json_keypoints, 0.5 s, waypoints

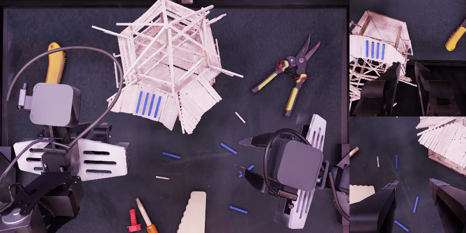R 91 -111 238, 13 70 -71, 96 -26 -8, 31. L 138 129 218, 48 -7 -87, 5 100 -5, 21. Camera 146 -8 698, 2 1 -100, -1 -100 -1
{"right": {"points": [76.1, -194.9, 323.0, 66.7, -104.6, 240.5, 115.7, -117.8, 236.3]}, "left": {"points": [80.1, 137.3, 323.2, 139.2, 149.5, 217.5, 137.2, 108.9, 219.5]}}

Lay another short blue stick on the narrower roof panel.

{"right": {"points": [57.5, -177.8, 190.0, 63.1, -116.7, 83.9, 106.1, -141.8, 83.4]}, "left": {"points": [171.6, 259.4, 322.9, 153.5, 290.3, 202.0, 197.8, 227.1, 203.9]}}
